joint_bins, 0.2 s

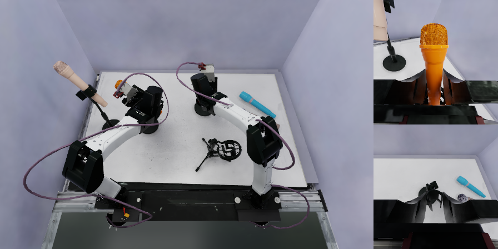R joints 34 112 90 -12 43 14, 490 -103 198, 89 -22 -41, -16 -97 16, 39. L joints -30 86 63 -5 -69 -57, 409 241 253, 74 65 -17, 64 -60 48, 34. Camera -156 9 966, 50 0 -87, 0 -100 0

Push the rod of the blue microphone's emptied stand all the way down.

128 129 123 130 127 128 0 128 128 128 127 127 127 0
